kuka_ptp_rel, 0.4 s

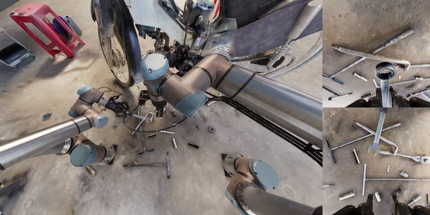R joints 139 -80 84 -94 -90 141, 268 40 305, 0 -1 -100, 100 -2 0, 32. L joints 65 -101 143 -143 -134 77, 287 282 160, -18 -69 -70, 96 -26 0, 14. Camera 72 -2 782, 41 8 -91, 8 -100 -6

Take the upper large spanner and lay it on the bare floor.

R: PTP_REL {A1 -0.06, A2 -0.10, A3 0.04, A4 0.03, A5 0.01, A6 -0.08}
R: GRIP(32.0)
L: PTP_REL {A1 -1.01, A2 -2.93, A3 0.49, A4 0.50, A5 4.43, A6 -6.89}
L: GRIP(0.0)
